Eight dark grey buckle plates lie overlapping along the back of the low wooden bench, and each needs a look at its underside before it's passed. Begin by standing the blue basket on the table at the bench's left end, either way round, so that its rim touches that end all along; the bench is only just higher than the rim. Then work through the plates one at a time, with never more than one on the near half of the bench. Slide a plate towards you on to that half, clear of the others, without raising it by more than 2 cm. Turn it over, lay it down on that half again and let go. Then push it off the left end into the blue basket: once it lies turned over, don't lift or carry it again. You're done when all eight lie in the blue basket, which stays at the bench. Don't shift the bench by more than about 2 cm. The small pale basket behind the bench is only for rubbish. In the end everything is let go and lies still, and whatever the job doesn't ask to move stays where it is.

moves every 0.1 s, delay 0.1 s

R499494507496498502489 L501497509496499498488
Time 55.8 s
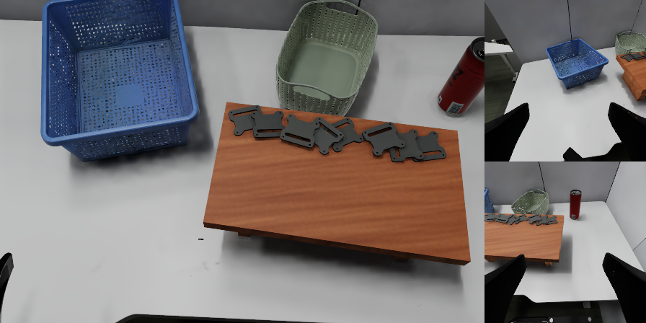C561 R574615282502547588600501497100 L426610289505546588599512488101

R498488514491496503489 L501494517491498497488
R492480534484493504483 L500491536484495494481
R488475550480491503488 L500489552481493491486
R481482557481492501483 L497497565479491488481
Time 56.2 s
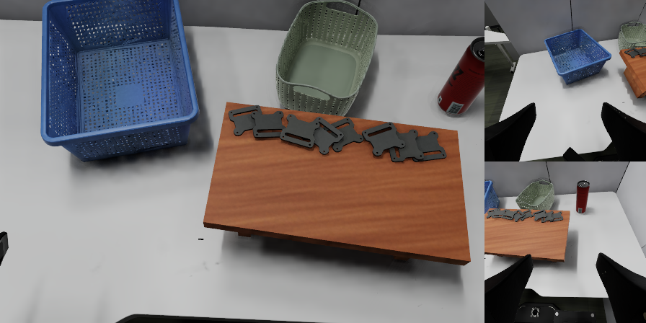C561 R572612288494559581600506503081 L426610295504559581599508489080

R480490546488494500488 L498499547487493491486
R472496551488494498495 L496505550487493491493
R460505556488493495488 L493515556485492490486
R448512562487491494488 L488526567482490488487
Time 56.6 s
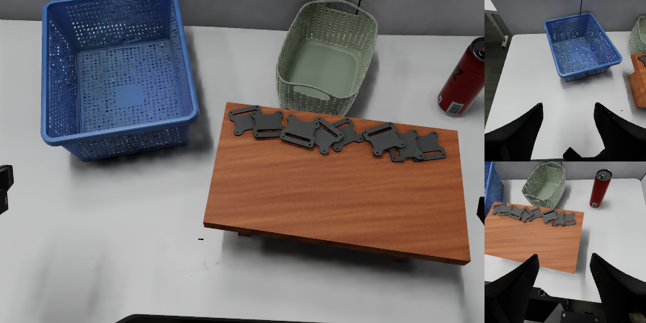C561 R564610305487574566599508511064 L425612313504575567600498497061

R443520553489491494495 L485537566482488488486
R444524545491492494500 L483543563483488489491
R456523531494494495500 L483546554485488490495
R467516521497496496500 L483546546487489491500
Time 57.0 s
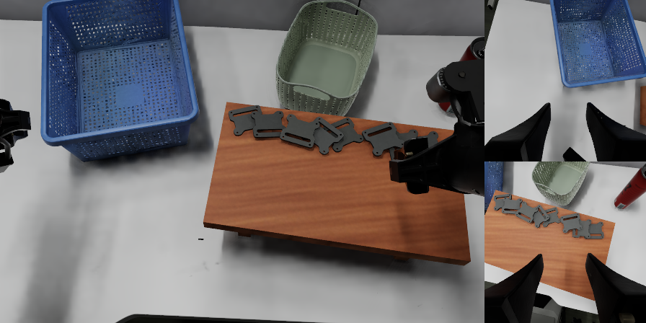C561 R546619322486585551598503521056 L420627333506588547599488511044

R482507513500498498500 L487536533491491493500
R492501508 L491527524494493495500
R497498505 L495513514498495497500
R498498505 L497504509500497498500
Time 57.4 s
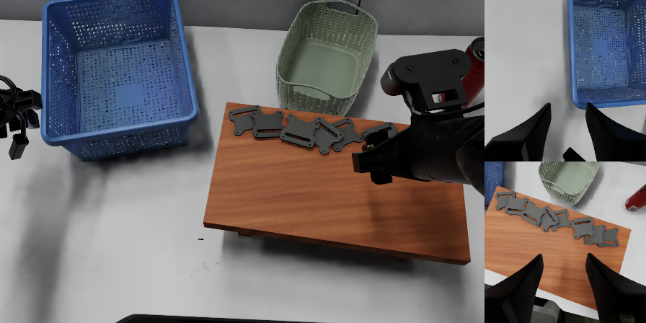C561 R541623325487587548597502522056 L416641343508593535596484521043

R498498505 L499499505
R498498504 L499498505
R499498503 L500499504
R499499502 L500499504
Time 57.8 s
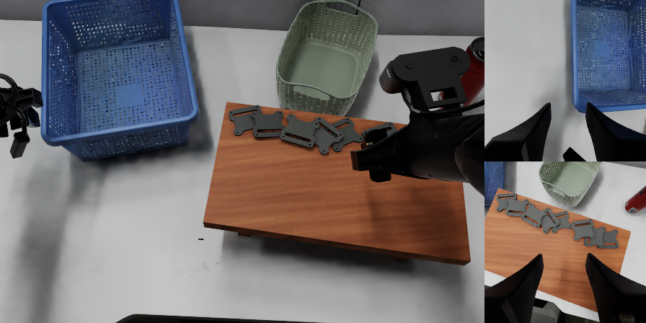C561 R540622326487586549597501523056 L416641344508593536596483522043

L500499503
L500500502
hold
hold
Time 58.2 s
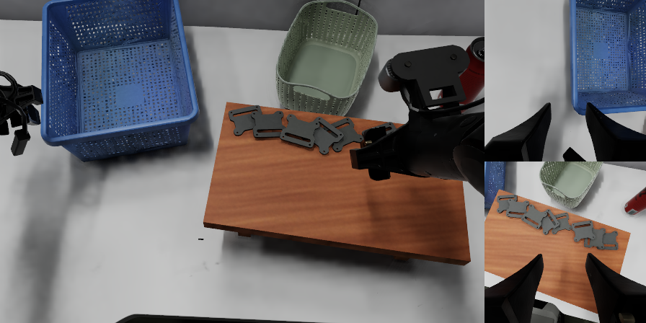C561 R540622326487586549597501523056 L416641344509593536596482522043

hold
hold
L505509506500499500495
L510517513500499501495
L510523515
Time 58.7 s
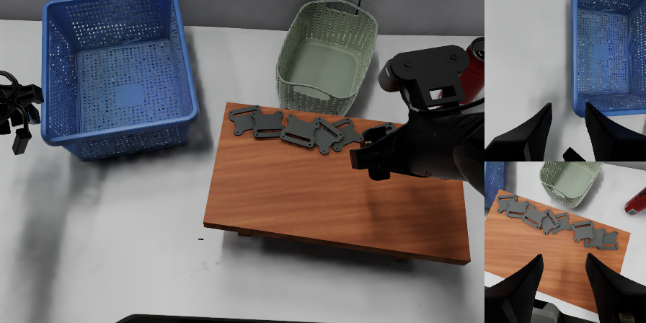C561 R540622326487586549597501523056 L416642346508593537595482524040

L508525513
L504525510
L504525507
L504517502500502500494
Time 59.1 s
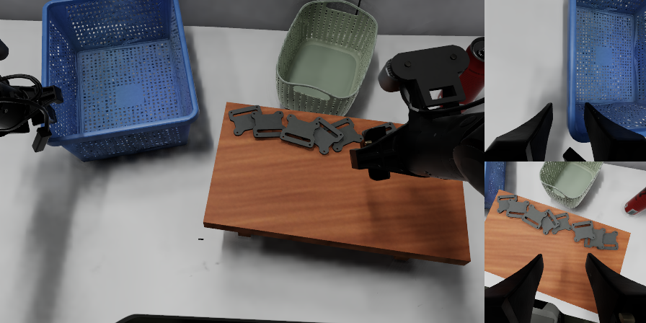C561 R540622326487586549597501523056 L418649351507593537595482525039

L504509498499502500494
L503504497499502500491
L503503497499502501493
L502503497499502501470
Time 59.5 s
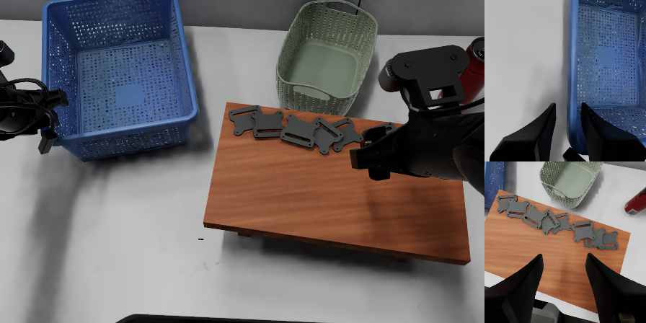C561 R540622326487586549597501523056 L418652352508592537595482526028

L502502496499502500473
L502502497499502500488
L501502497499501500493
L501502497499500500493
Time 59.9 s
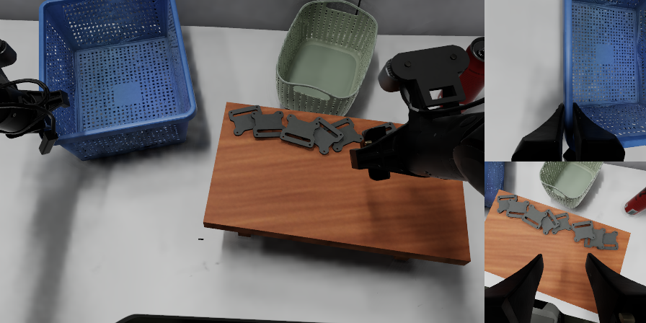C561 R540622326487586549597501523056 L419652352508592537595482524008

L501501497499500500493
L501497496
L501492494499501500493
L501490486499505501493
L501488479499508501493
L502488470499511501493
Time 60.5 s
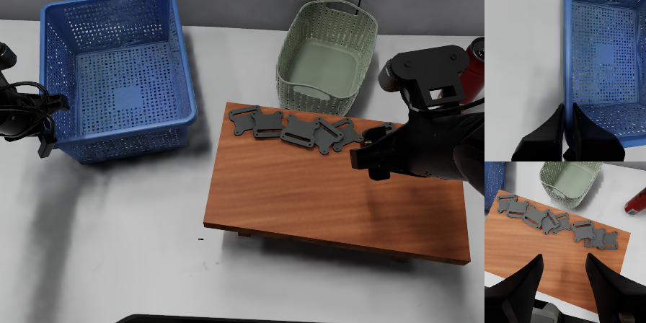C561 R540622326487586550597501523056 L419652349508593536596483522008

L502489465500513501493
L504491461501516501493
L505493459502518500493
L505495463502517500493
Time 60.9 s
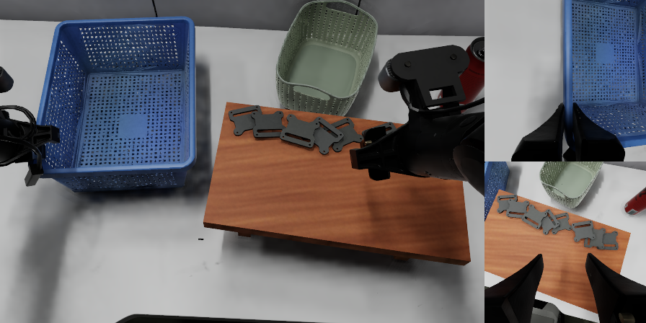C561 R540622326487586550597501523056 L420651336513594532598484507008

L505496468502515500493
L504499479502511500493
L503503487502508499493
L502501495502504499493
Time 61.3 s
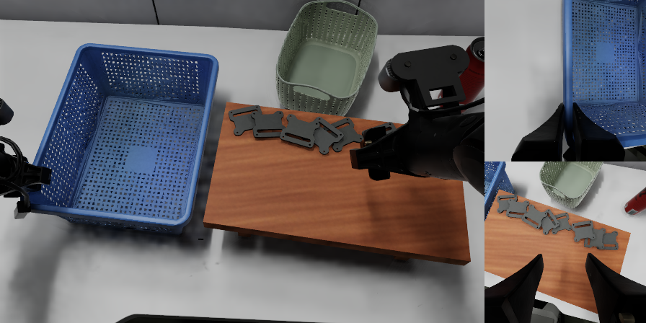C561 R540622326487586550597501523056 L422652325518594530598484492008

L501498499
L500498500
L500498500
L500498500
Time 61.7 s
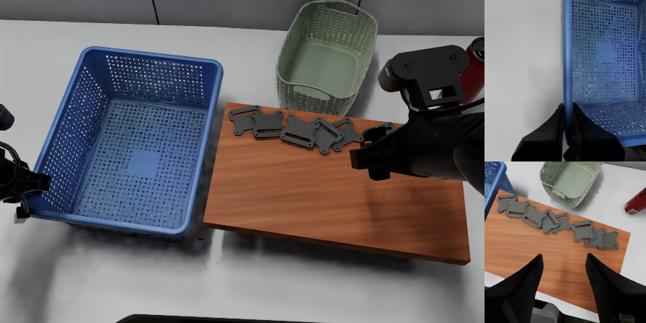C561 R540622326487586550597501523056 L422652324519593530598483489008

L500498500
L500498501
L500498501
L500498501
L500498501
L500498501
L500498501
L500498501
hold
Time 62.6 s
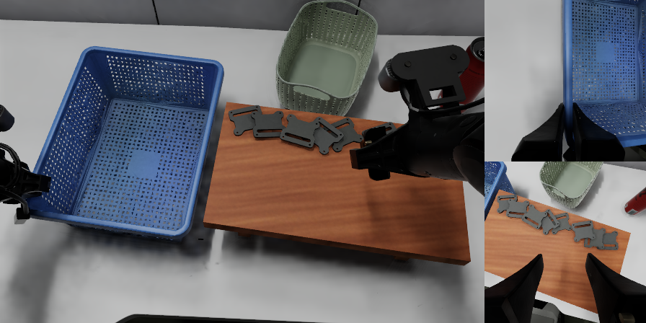C561 R540622326487586550597501523056 L422652324519593531598484489008

hold
L505499501
L511499500500501500493
L513499500
L513500499
L508502500
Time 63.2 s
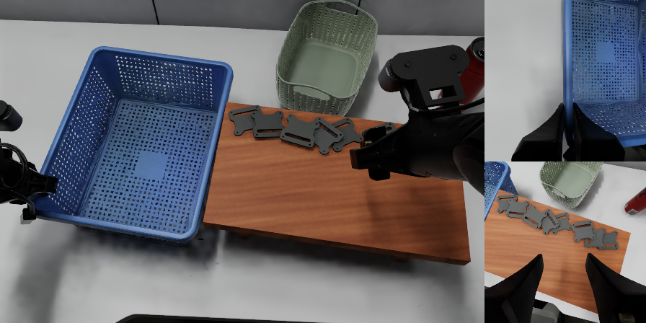C561 R540622326487586550597501523056 L425652324520593530598483487008

L505504501
L502504502501501501517
L502504501500501501517
L502503501500501500512
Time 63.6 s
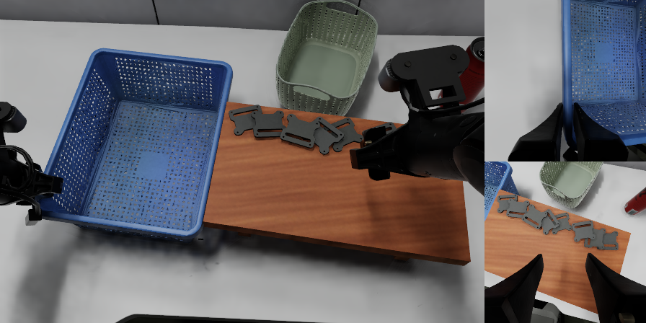C561 R540622326487586550597501523056 L426652324519593531598483489017

L500503501
L496496499
L491489496
L490476491499500501507
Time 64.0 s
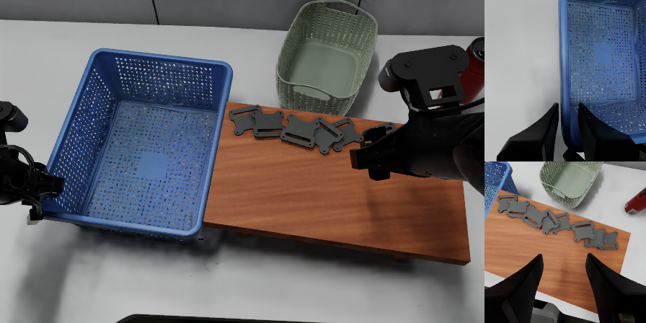C561 R540622326487586550597501523056 L426651324520593532598483489024

L490465487499501501507
L509468503504499498507
L528476520508497495500
L549479534513495490505
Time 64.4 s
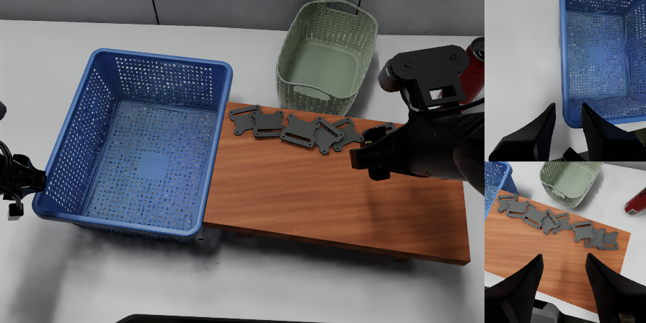C561 R540622326487586550597501523056 L427642322521592533598483487032

L561476541516493486500
L570472537516491481506
L574471531514490479505
L576472521511490476506
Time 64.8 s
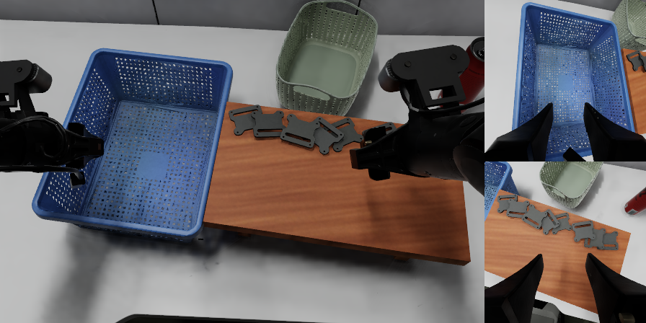C561 R540622326487586550597501523056 L448634332533581549594469487039

L576472514508490474500
L576472504505491473506
L575472496502491472500
L572472486499491470506
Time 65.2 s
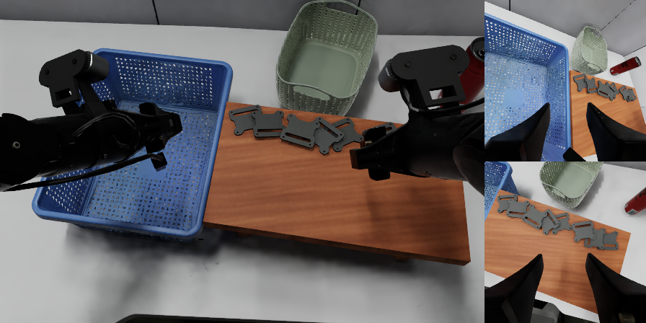C561 R540622326487586550597501523056 L474625334549565558583445491046

L570473479497490469500
R506503512498497499500 L565477469493490470506
R512506524496494497500 L560482461490491470500
R516515537494491496500 L547498450486490474506
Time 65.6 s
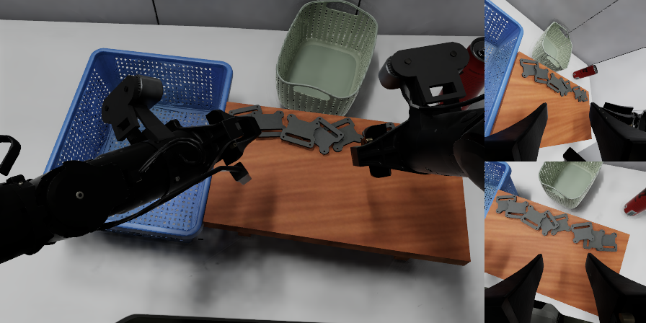C561 R541622329488586549597500524056 L498616324564548560560420501053

R516522543492489496500 L537511441483490476500
R512532542494490496500 L517531436481490483500
R508539538496492498500 L502543435481489488500
R501537526498496499500 L480551441485489494500
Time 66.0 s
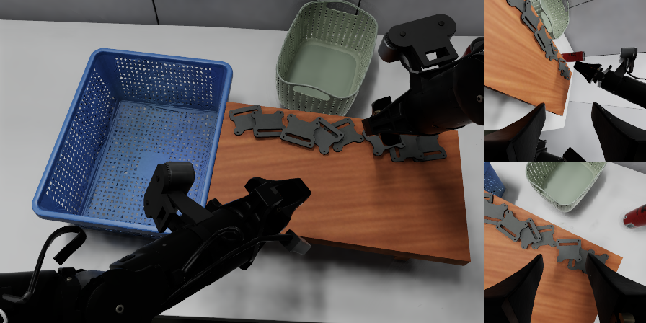C561 R546631342487591540594498535056 L509619302570543557537410522058

R496532518 L465554446488488498500
R495518509 L452549461495489500500
R497508504 L445542473500489501500
R499503500 L452528488504492501500
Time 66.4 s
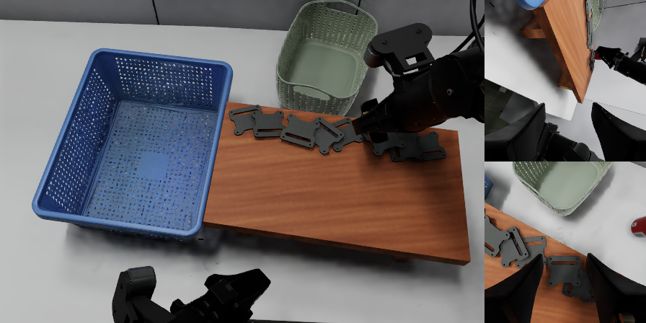C561 R545640348487591539593497537056 L495638282564549559531413537058

R500503498 L462517497505494500500
R501503498 L479507501504496500500
R501503498 L490503502503498500500
R501502498 L497501502
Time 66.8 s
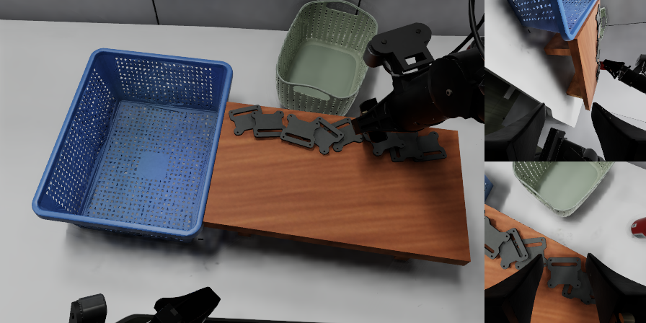C561 R545641348487591539593497537056 L485642281561547564529412537058

R500502498 L498501502
L499501501503500501500
L499501501503500501500
L499501501
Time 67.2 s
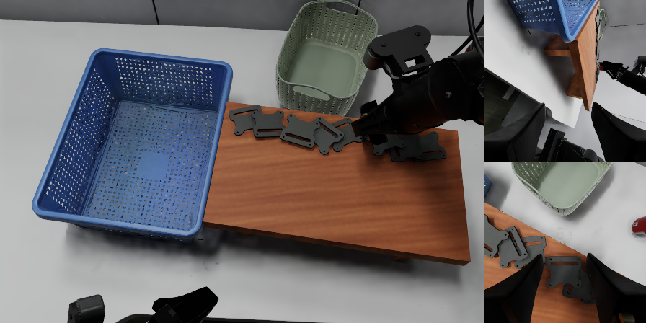C561 R545641348487591538593498537056 L485642281561546564529411536058

hold
hold
hold
hold
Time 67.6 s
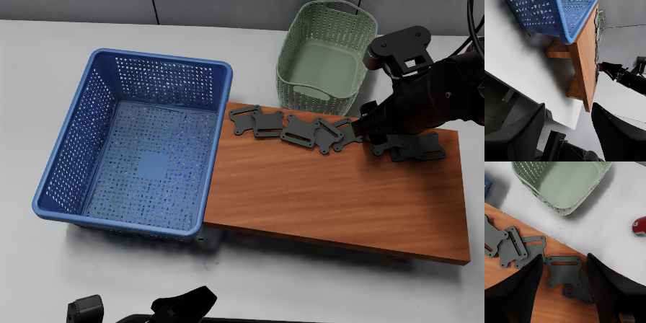C561 R545641348487591538593498537056 L485642281561546565529411535058

R501505498500501501500
R502510497
R502512497
R502512498
R502512499
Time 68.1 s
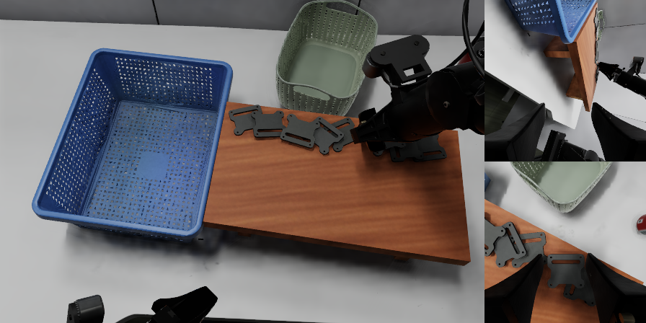C561 R545644347486591538593498537056 L485642281561546565529411535058

R502512499
R501509500500501500495
R502508498499501500495
R503508497498501499494
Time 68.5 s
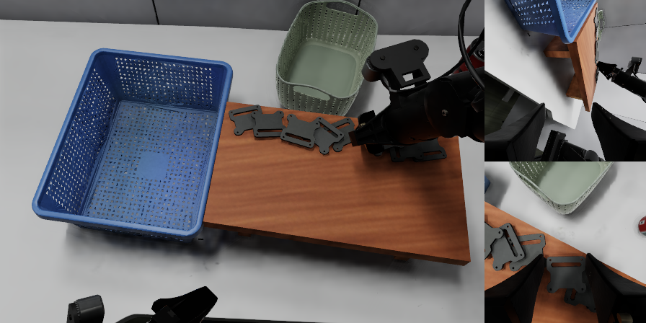C561 R545645347485590541593499536052 L485642281561546565529411535058

R503508496497500499494
R503508496497500499494
R503508496497500498495
R503508496497500498495
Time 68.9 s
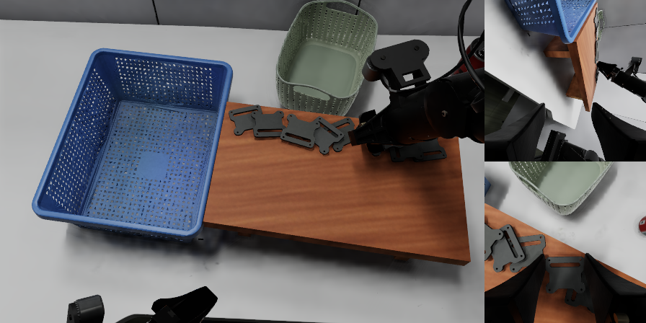C561 R545645347485590541594499535050 L485642281561546565529411535058

R503507496497500499507
R503507497
R503507497
R502506497
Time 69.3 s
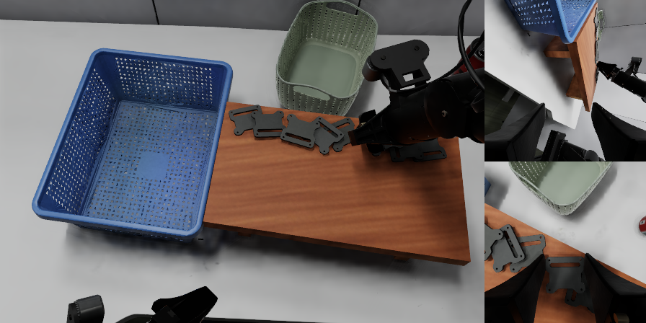C561 R545645347485590541594499535050 L485642281561546565529411535058

R502506497
R502506497
R502506497
R502506497
R500497498498500499505
R498488499
R498488498
R497487497
R493488493
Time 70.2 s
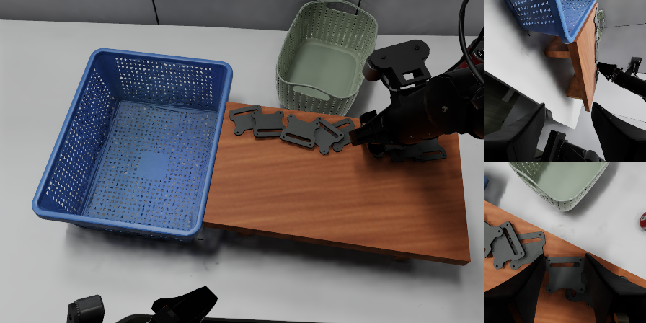C561 R545645346486592538594500534050 L485642281561546565529411535058

R488489487
R485489483
R484490481
R489489488
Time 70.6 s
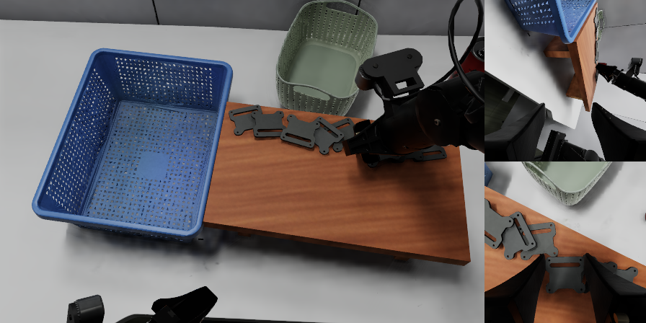C561 R542646340487592536594499535050 L485642281561546565529411535058

R493488496503500501500
R496486502504499501500
R497486504504499501500
R497486504504499501500
